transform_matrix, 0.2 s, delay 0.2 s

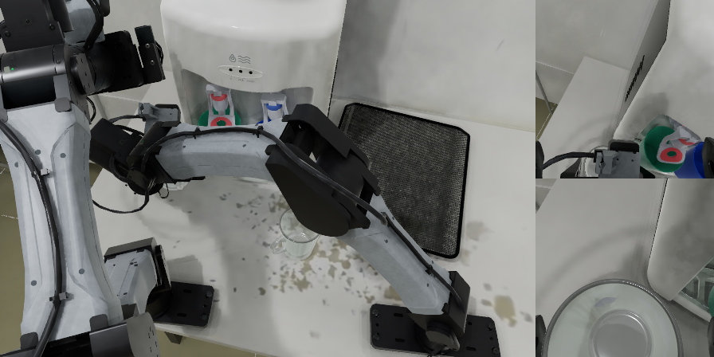R 261 253 78, 74 10 -66, 12 -99 -2, 98. L 231 268 327, 84 0 -55, 14 -97 22, 98. Camera -223 15 719, 57 6 -82, 11 -99 0
right matrix: 0.659 0.124 0.742 0.261 0.070 -0.992 0.104 0.253 0.749 -0.016 -0.662 0.078; gripper: 0.098
left matrix: 0.530 0.145 0.836 0.231 0.262 -0.965 0.001 0.268 0.806 0.218 -0.549 0.327; gripper: 0.098

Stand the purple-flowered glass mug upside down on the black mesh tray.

right matrix: 0.671 0.139 0.728 0.260 0.084 -0.990 0.112 0.259 0.736 -0.014 -0.677 0.066
left matrix: 0.528 0.145 0.837 0.231 0.262 -0.965 0.002 0.268 0.808 0.218 -0.548 0.327
